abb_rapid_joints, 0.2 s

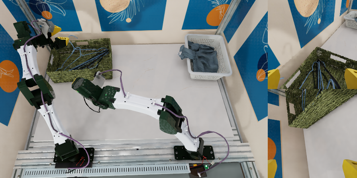R joints 70 126 118 -30 25 85, 278 235 229, 64 52 -56, -15 -63 -76, 80. L joints 22 134 138 -44 70 44, 565 368 305, 60 -77 -23, -80 -60 -8, 79. Camera -167 -5 971, 50 0 -87, -2 -100 -1
T_ROB_R: MoveAbsJ [70.1,125.7,117.7,-29.7,25.0,84.8], vmax, fine, tool0;
T_ROB_R: g_MoveTo 80.0;
T_ROB_L: MoveAbsJ [22.1,134.5,137.7,-43.8,69.5,43.8], vmax, fine, tool0;
T_ROB_L: g_MoveTo 79.0;

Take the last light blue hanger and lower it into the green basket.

T_ROB_R: g_MoveTo 79.6;
T_ROB_L: MoveAbsJ [21.9,134.2,137.9,-43.9,69.9,43.9], vmax, fine, tool0;
T_ROB_L: g_MoveTo 80.0;
